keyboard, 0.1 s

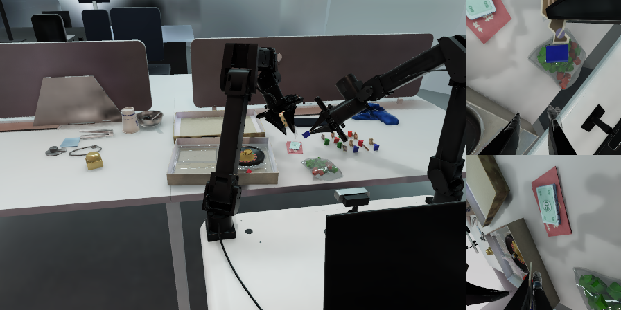R 265 465 1007, -72 66 19, 57 73 -38, 4. L 177 438 959, 44 85 -28, 70 -52 -49, 29. Camera 559, 0 48 88, 100 0 0

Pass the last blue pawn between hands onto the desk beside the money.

R> d5 w3 q2 l3 x4 L> a11 f1 s6 i1 e3 j1 x1
